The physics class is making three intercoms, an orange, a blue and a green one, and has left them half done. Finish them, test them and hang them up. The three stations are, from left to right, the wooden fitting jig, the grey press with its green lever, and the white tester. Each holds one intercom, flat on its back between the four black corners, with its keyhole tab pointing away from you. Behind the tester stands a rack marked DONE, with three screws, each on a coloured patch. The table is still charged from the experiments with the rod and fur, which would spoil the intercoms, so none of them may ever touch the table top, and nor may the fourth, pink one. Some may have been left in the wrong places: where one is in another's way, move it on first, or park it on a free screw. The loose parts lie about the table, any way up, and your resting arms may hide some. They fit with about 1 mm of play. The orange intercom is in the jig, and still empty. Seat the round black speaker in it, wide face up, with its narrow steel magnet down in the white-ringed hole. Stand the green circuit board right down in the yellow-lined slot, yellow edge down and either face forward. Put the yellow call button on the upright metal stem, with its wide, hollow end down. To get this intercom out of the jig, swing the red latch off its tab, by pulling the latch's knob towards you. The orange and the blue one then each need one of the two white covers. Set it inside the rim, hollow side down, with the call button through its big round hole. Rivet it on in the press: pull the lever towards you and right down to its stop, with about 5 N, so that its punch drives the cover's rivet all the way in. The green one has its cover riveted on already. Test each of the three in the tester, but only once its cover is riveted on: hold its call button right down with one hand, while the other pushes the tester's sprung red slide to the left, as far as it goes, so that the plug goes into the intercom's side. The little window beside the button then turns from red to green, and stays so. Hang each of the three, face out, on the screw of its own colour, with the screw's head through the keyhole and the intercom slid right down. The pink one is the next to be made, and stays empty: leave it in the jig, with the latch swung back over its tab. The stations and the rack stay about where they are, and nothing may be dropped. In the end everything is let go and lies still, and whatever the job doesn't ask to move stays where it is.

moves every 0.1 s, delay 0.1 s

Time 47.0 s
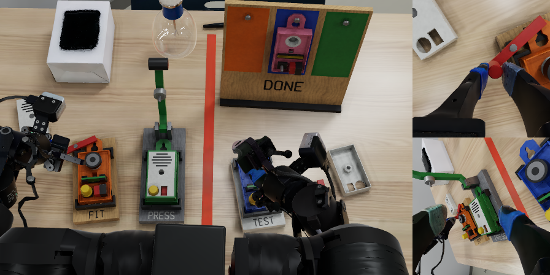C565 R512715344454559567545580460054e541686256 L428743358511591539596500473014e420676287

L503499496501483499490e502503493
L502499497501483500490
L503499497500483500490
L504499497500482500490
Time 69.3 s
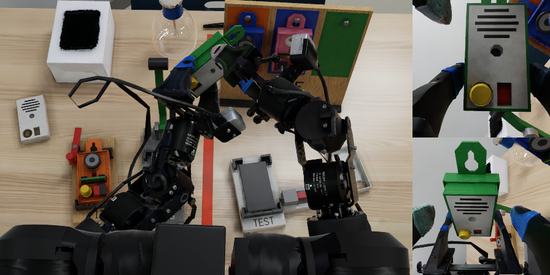C565 R504685372439533572546589499080e544689285 L495690374523488597547588499060e445690285

R494502506
R494501506
R494501506
R494501506
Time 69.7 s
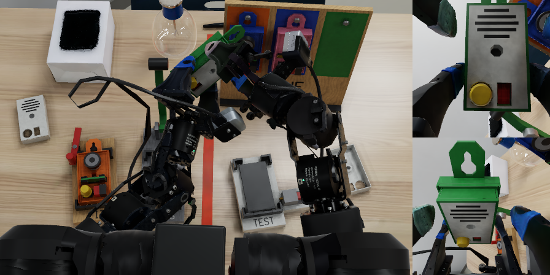C565 R502686374439533572546589499080e543689287 L495690374523488597547588499060e445690285

R495501506
R496500505
R497500503500500500460
R499499502500500500460
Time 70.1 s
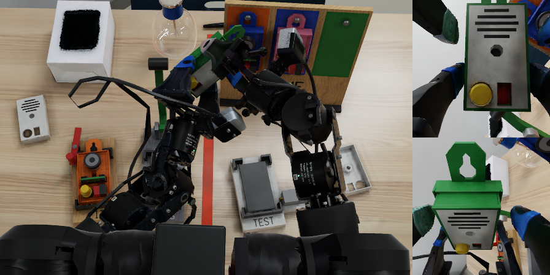C565 R500687376439533572546589499073e542689288 L495690374523488597547588499060e445690285

R499499501500500500460
R500500501500500500460
R500500501500500500460
R500500501500500500460
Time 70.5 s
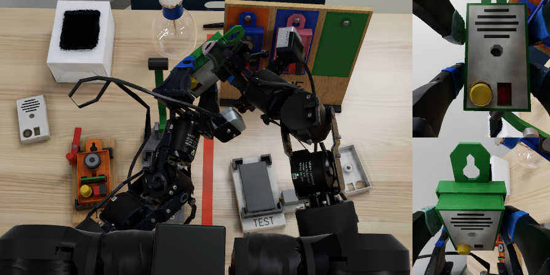C565 R500686376438533572546589499060e541689289 L495690374523488597547588499060e445690285

hold
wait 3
L500499499501500500514
L500499500501500500512
L500500500500500501510
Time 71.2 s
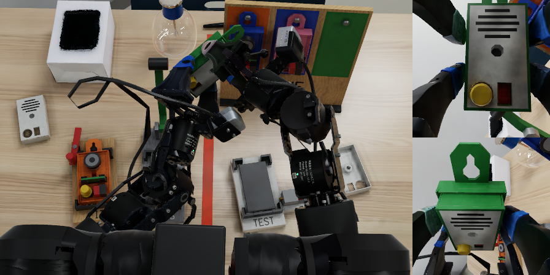C565 R500687376438533572546589499060e541689289 L495689374523487597547588500065e445690285

L500503500
L500502500
L499502500
L499502500
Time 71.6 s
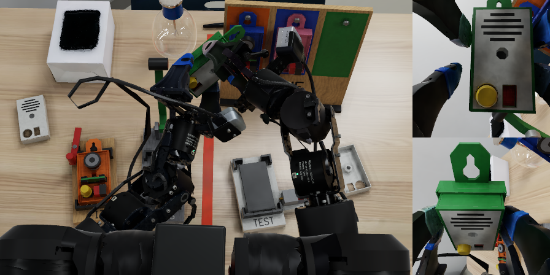C565 R500687376439533572546589499060e541689289 L496689374523487596547588501071e445690285

L499502500
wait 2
L496504486
L492507471
L493508465506504502500
L495508466512508504500
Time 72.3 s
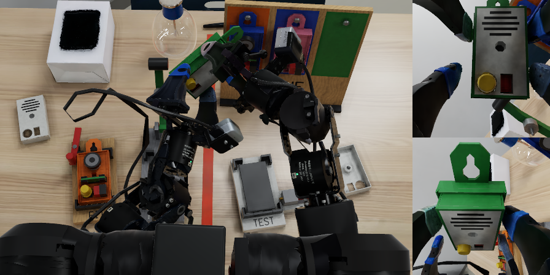C565 R499687376438533571546589499060e541689289 L494689368523485596547588502071e443689281

L499508472518513507500e490497485
L501508478522516510500e511503479
L481508488507508506500
L464506494490499499500
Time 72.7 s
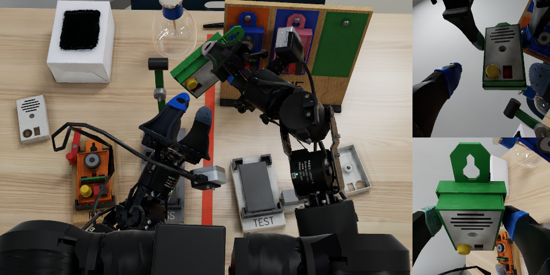C565 R500687376439534572547588499060e541689289 L493689358542464583541589517071e439688274

L462500498481495496500
L462501504474491495500e487489474
R504510493494496494490 L470498504477491494500e495492478
R508520487489492488490 L474497503482490494500
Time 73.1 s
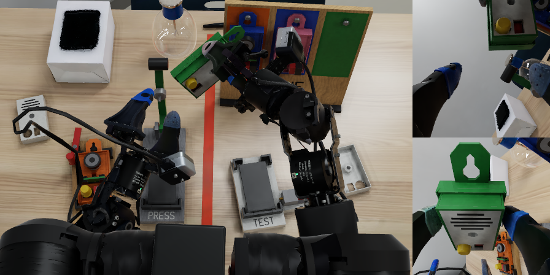C565 R500688375438535570548588497060e542688289 L479690359534488593546589495071e434685266

R513528483486488481490 L488500500490495497500
R514531481484485478490 L495498499
R517535480483485477490 L499502499
R517536480482485476490e515486519 L499502499
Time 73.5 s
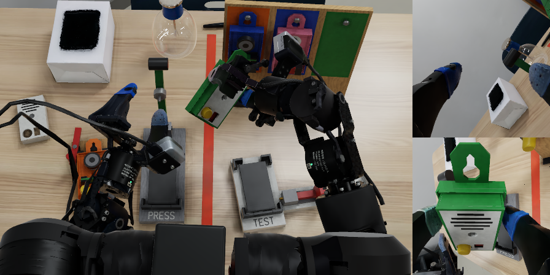C565 R505699368440563549569572491060e551684294 L475689360528498596550586488071e433684263

R518537479481485476490e511485522 L499502500
R517534480482485478490
R519536480482485476490
R518536480482485476490
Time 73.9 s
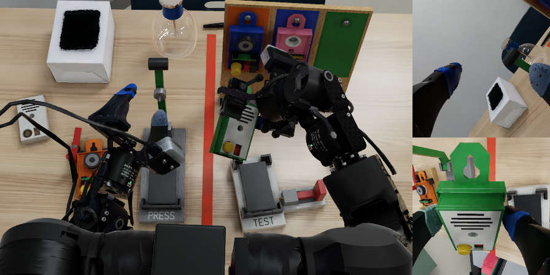C565 R511714359458589517590544492060e555679302 L475690360528498596550586488071e433684263

R516536478481485476490
R513535478481484477490e486484527
R512533480482486479490e484484525
R516532483485488480490
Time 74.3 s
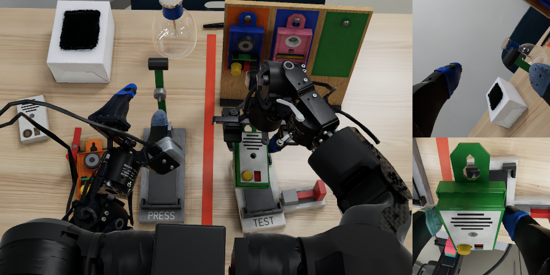C565 R516726351484598490599517503060e553674310 L475690360528498596550586488071e433684263

R511528489491493488490
R505523494496497494490
R503515498499499497490
R502510497
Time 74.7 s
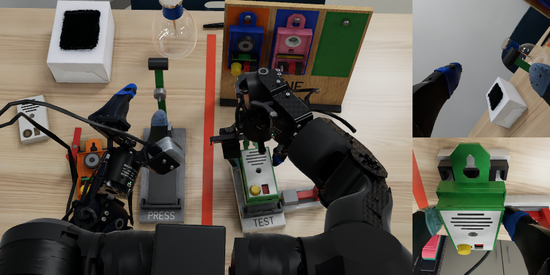C565 R520738348503597476599500513060e546672315 L475690360528498596550586488071e433684263

R500505497e500495504
R501502498e502495504
R505500501
R504499503
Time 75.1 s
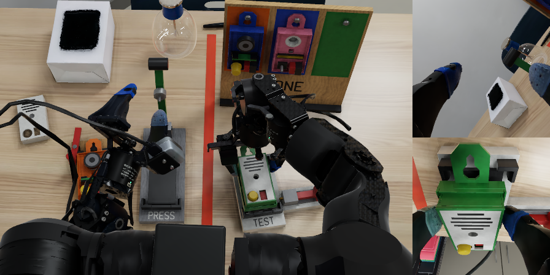C565 R519740346503597474599501514060e545672316 L475690360528498596550586488071e433684263

R503499501
R503499501
R503499501
hold
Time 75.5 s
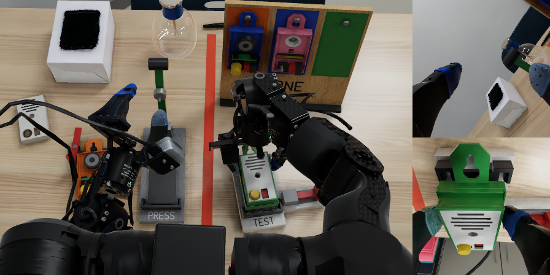C565 R520740346504597475599500514060e545671316 L475690360528498596550586488071e433684263

hold
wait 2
R502502499500500501490
R504503499
R502505498
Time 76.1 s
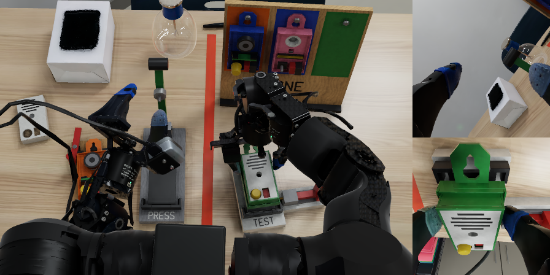C565 R521740347504597475599499514060e545671316 L475690360528498596550586488071e433684263

R498506498
R497508497
R497508497
R497507497
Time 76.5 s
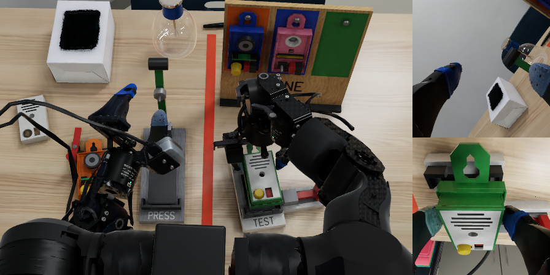C565 R522742347504597476599499513060e545671316 L475690360528498596550586488071e433684263

R497507497
R496507497
R496509497
R500500500500500500490
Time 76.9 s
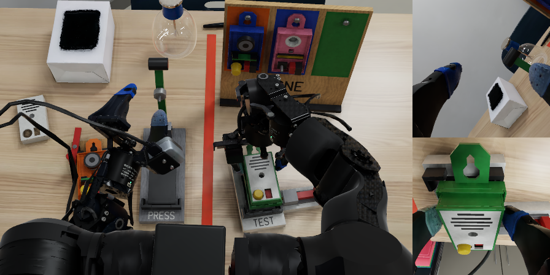C565 R522742347504597475599499513060e544672316 L475690360528498596550586488071e433684263

hold
hold
R499502498
R499502498
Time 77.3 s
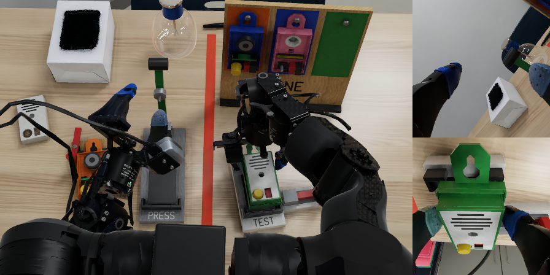C565 R522742348504597475599499513060e544671316 L475690360528498596550586488071e433684263

R499496497499499501490
R499491496
R497487497499499501490
R495487497499499502490
R495494498
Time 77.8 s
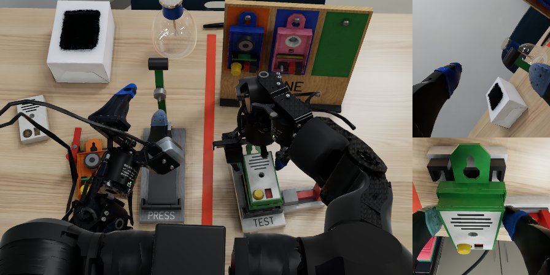C565 R521739346504596474599500514060e546671316 L475690360528498596550586488071e433684263

R497501500
R498503501e498496504
R499504500e498496504
R501504502
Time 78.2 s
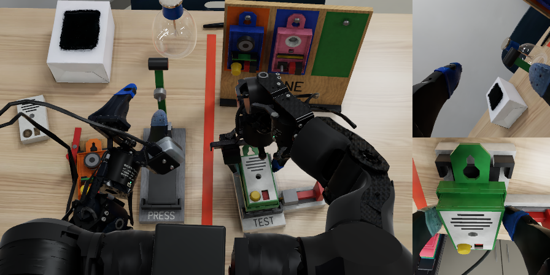C565 R520739345502596473599502514060e546671316 L475690360528498596550586488071e433684263

R500502502
R498500501
R498499501
R498499501
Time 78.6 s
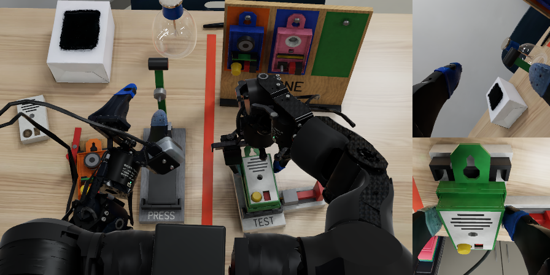C565 R521740345503596474599501513060e546671316 L475690360528498596550586488071e433684263

R498499501
R498499501
R499499501
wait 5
R500501502
R500502504
R500505503
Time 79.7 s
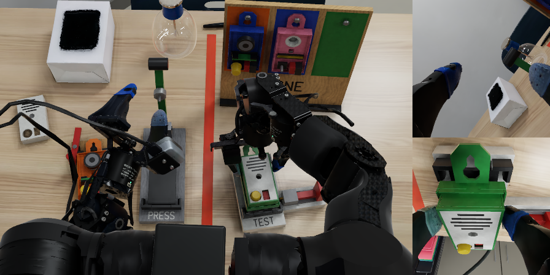C565 R520740346503596474599501514060e546670317 L475690360528498596550586488071e433684263

R500507501
R500507499
R500508498
R500508498
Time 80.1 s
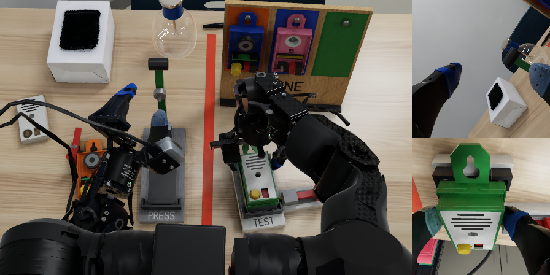C565 R520742347503597475599501515060e543670317 L475690360528498596550586488071e433684263

R500509497
R500508496
R500500500
hold
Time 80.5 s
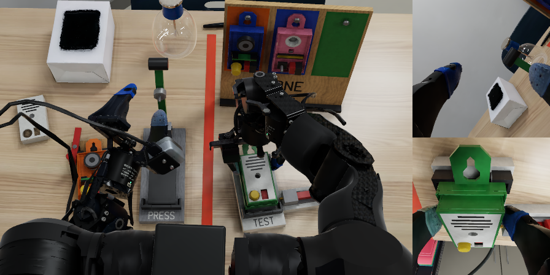C565 R520743347503596474599501514060e542670318 L475690360528498596550586488071e433684263

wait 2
R502497499
R503492498499500500490
R502487496496500499490
R502483497494500498490
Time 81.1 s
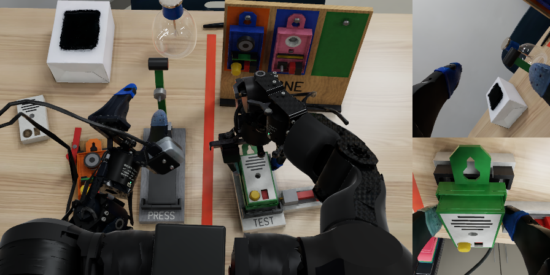C565 R520741347503596472599501515060e543670318 L475690360528498596550586488071e433684263

R500492499497500499490
R499502500
R498504498
R499505498
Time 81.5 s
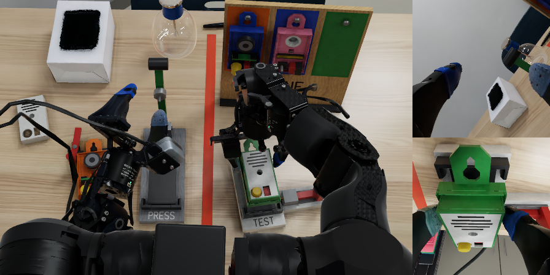C565 R520738347504595470599501515060e543669319 L475690360528498596550586488071e433684263

R500507498
R500506497
R500503496
R499502497
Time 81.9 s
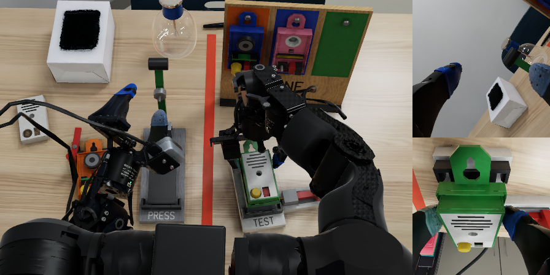C565 R520739347504595469599500515060e542669319 L475690360528498596550586488071e433684263

R500502498
R500502498
R500501498
R499501498
hold
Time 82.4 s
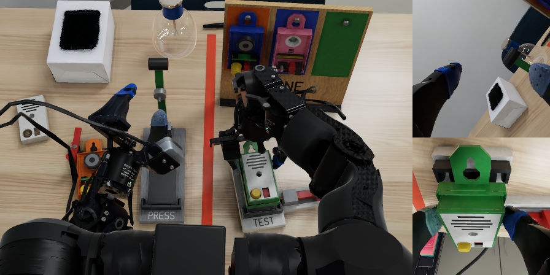C565 R520740347504595469599501515060e542669319 L475690360528498596550586488071e433684263

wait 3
R500502499
R501505499
R501506499
R501507499
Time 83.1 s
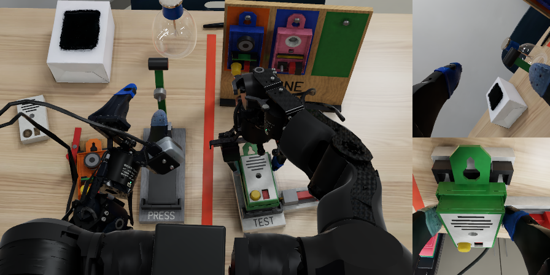C565 R520741346504595469599501515060e541670319 L475690360528498596550586488071e433684263

R500507500
R500506499
R500506500
R500507500
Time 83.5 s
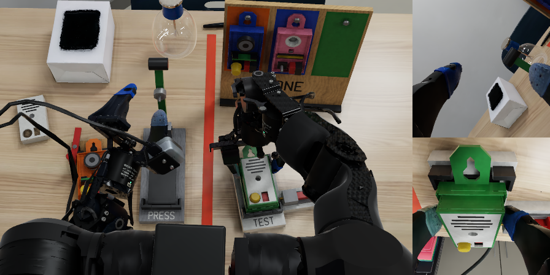C565 R520743346504595469599501515060e539670318 L475690360528498596550586488071e433684263

R500504499
hold
hold
hold
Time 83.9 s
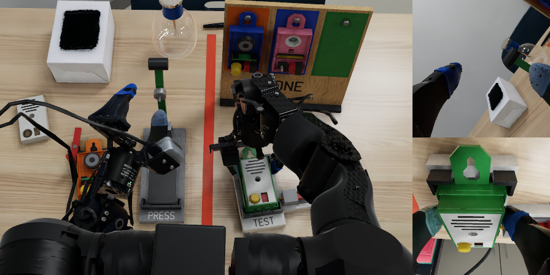C565 R520745346504595469599500515060e538670318 L475690360528498596550586488071e433684263

R501501499499500500514 L498502500492502499460
R500501500499500500513 L496505499484503497460
R500501500500500500510 L493502499479503496460
L493506499473504495467
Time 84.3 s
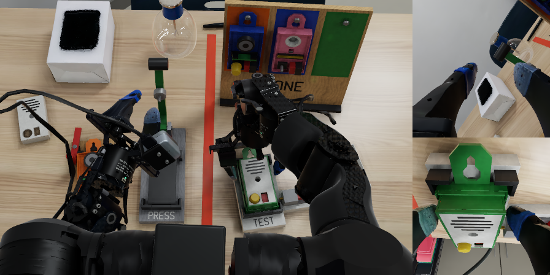C565 R520745346504595468599501515071e537670319 L474693359531514594552581471033e431683263

R501488503 L496507497473507495480
R504476505 L500508496475509496494
R513466504505498501460 L511519487477513497500
R521460504511494503460 L522527480480516497500
